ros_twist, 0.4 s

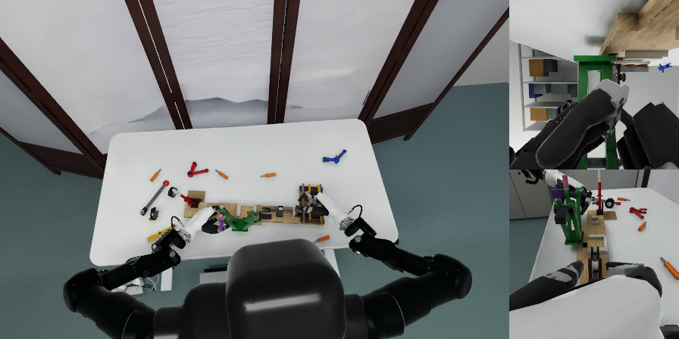R 378 -171 129, 11 96 -27, 99 -12 -2, 24, tips -18 140 185, -14 180 189, -25 143 149, -46 148 144, -68 151 138. L 350 87 81, -8 -97 -25, 100 -8 1, 38, tips 44 114 190, 44 189 193, 49 130 149, 69 135 140, 89 138 130. Camera -7 12 1143, 47 -3 -88, -7 -100 0

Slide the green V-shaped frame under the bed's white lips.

right_twist: {linear: {x: 0.000, y: 0.000, z: 0.000}, angular: {x: 0.00, y: 0.00, z: 0.00}}
right_gripper: {position: 0.031}
right_thumb: {thumb_x: 0.000, thumb_y: 0.000, thumb_z: 0.000}
right_index: {index_x: 0.000, index_y: 0.000, index_z: 0.000}
right_middle: {middle_x: 0.000, middle_y: 0.000, middle_z: 0.000}
right_ring: {ring_x: 0.000, ring_y: 0.000, ring_z: 0.000}
right_little: {little_x: 0.000, little_y: 0.000, little_z: 0.000}
left_twist: {linear: {x: 0.009, y: -0.031, z: -0.002}, angular: {x: 0.00, y: 0.00, z: -0.03}}
left_gripper: {position: 0.000}
left_thumb: {thumb_x: 0.000, thumb_y: 0.000, thumb_z: 0.000}
left_index: {index_x: 0.000, index_y: 0.000, index_z: 0.000}
left_middle: {middle_x: 0.000, middle_y: 0.000, middle_z: 0.000}
left_ring: {ring_x: 0.000, ring_y: 0.000, ring_z: 0.000}
left_little: {little_x: 0.000, little_y: 0.000, little_z: 0.000}
